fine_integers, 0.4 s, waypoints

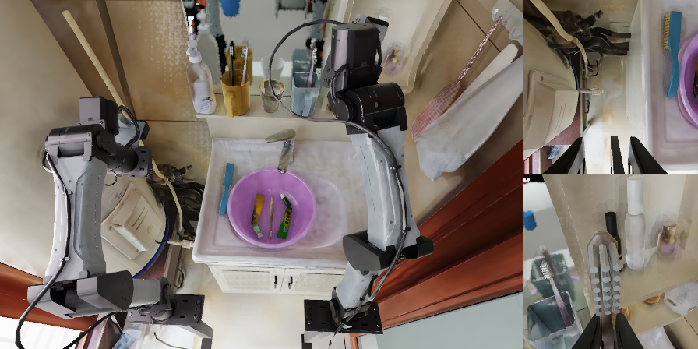R 418 -206 526, 92 -27 -29, -30 -95 -10, 10. L 280 285 318, 46 0 -89, 0 -100 0, 29. Camera -121 -35 873, 57 3 -82, 4 -100 -1
41810,-20576,52554,23976,-4639,18007,1028,28023,28494,31830,30485,-4,7428,2914

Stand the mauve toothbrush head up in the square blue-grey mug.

43841,-16093,55962,24094,-345,20191,0,28031,28475,31848,30482,-15,7437,2944
